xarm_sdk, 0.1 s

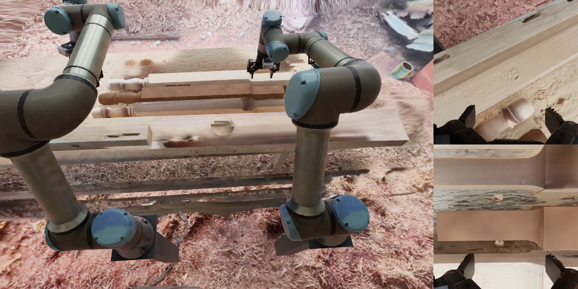R 698 -205 111, 0 0 -100, 2 100 0, 88. L 578 547 255, -36 22 -91, 52 85 0, 88. Camera -162 43 1017, 48 -1 -88, -5 -100 -2
right.set_servo_cartesian([697.6, -205.0, 110.6, 179.8, 0.2, 178.9])
right.set_gripper_position(850)
left.set_servo_cartesian([577.9, 547.0, 255.3, -180.0, -25.1, 148.6])
left.set_gripper_position(850)

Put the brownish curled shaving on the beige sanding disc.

right.set_servo_cartesian([709.1, -223.7, 106.8, 179.9, 0.1, 178.9])
right.set_gripper_position(847)
left.set_servo_cartesian([577.9, 547.1, 255.5, -180.0, -25.0, 148.6])
left.set_gripper_position(847)
